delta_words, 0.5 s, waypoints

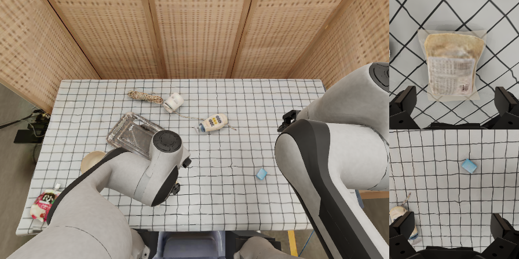R 262 528 172, -1 100 5, -5 5 -100, 85. L -111 751 98, -16 97 -16, 72 0 -69, 85. Camera 847, 1 92 39, 100 -1 0

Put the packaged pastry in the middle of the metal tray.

L left 12 down 50 near 2 ccw 2
